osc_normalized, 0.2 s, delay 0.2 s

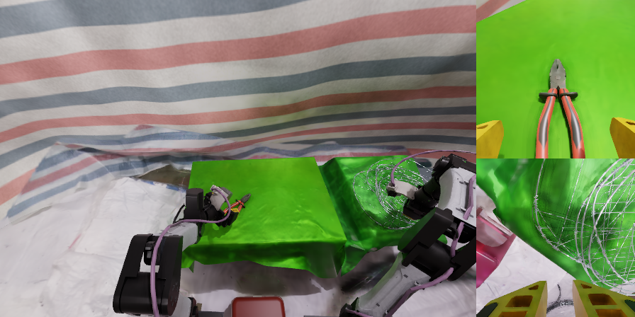R 326 -502 134, 8 -7 -99, 77 -63 10, 18. L 373 133 68, 65 -58 -50, -66 -75 0, 80. Camera -54 67 790, 68 3 -73, 4 -100 -1

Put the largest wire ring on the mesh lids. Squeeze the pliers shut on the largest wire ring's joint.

done
